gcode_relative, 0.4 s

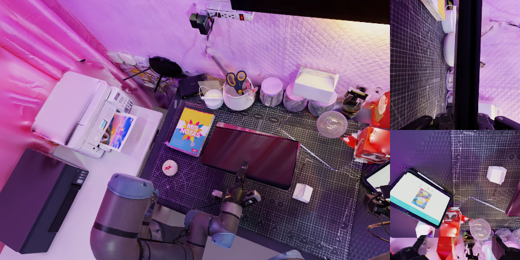R 374 -425 419, 47 -1 -88, 3 100 0, 88. L 416 -4 147, 97 2 -25, 25 0 97, 25. Camera 192 -152 1210, 27 35 -90, 33 -91 -25

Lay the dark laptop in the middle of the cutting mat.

T1 G91 G1 X0.0 Y0.0 Z0.0 A0.0 B0.0 C0.0 S87.6
T2 G91 G1 X5.3 Y8.9 Z-25.5 A-0.1 B-0.4 C0.0 S0.0
